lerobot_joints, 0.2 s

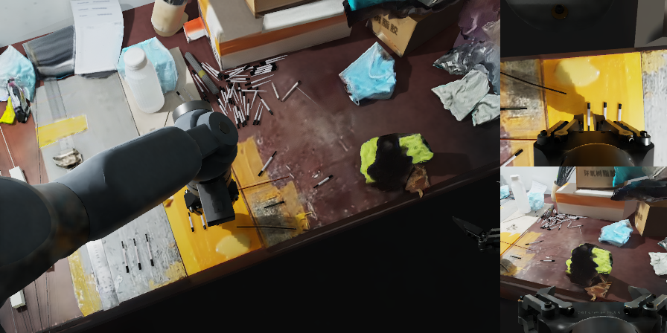R joints -117 71 69 135 26 -30 -31, 300 -328 140, 78 23 -59, 27 -96 -2, 103. L joints 142 73 -77 -83 10 -27 45, 477 73 12, 0 0 -100, 9 100 0, 15. Camera 162 125 944, 38 -15 -92, -36 -93 0
{"right_j1.pos": -116.7, "right_j2.pos": 70.9, "right_j3.pos": 69.0, "right_j4.pos": 134.9, "right_j5.pos": 25.7, "right_j6.pos": -29.6, "right_j7.pos": -30.7, "right_grip.pos": 100, "left_j1.pos": 141.9, "left_j2.pos": 72.9, "left_j3.pos": -77.1, "left_j4.pos": -83.3, "left_j5.pos": 10.3, "left_j6.pos": -26.8, "left_j7.pos": 45.1, "left_grip.pos": 14}

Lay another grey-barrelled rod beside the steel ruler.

{"right_j1.pos": -116.7, "right_j2.pos": 70.9, "right_j3.pos": 69.0, "right_j4.pos": 134.9, "right_j5.pos": 25.7, "right_j6.pos": -29.6, "right_j7.pos": -30.7, "right_grip.pos": 100, "left_j1.pos": 140.5, "left_j2.pos": 72.6, "left_j3.pos": -77.6, "left_j4.pos": -84.0, "left_j5.pos": 9.4, "left_j6.pos": -27.4, "left_j7.pos": 46.0, "left_grip.pos": 16}
